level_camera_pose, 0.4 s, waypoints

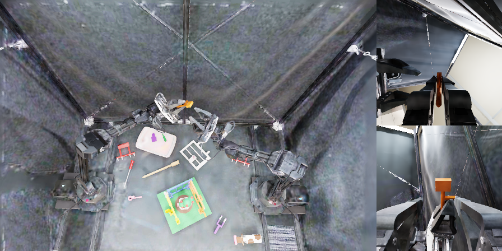R 49 829 463, -62 -68 39, 41 14 90, 44. L 5 820 508, 78 -62 -11, -54 -75 39, 7. Camera 1249, 3 90 44, 100 -3 0
R512707366438432539541514590044 L501705377578438489446425539007

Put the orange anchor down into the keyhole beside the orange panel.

R513707367439432540542515589045 L501705377578438489446425539000
